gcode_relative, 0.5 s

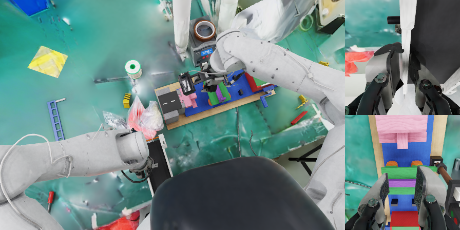R 459 -157 195, -2 26 -96, 100 6 -1, 33. L 215 123 122, -25 -3 -97, 7 -100 1, 7. Camera 193 25 1044, 21 -5 -98, -25 -97 0

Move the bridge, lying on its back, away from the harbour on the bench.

T1 G91 G1 X0.0 Y0.0 Z0.0 A0.0 B0.0 C0.0 S33.3
T2 G91 G1 X8.3 Y58.2 Z-16.3 A0.4 B0.2 C-6.5 S0.0
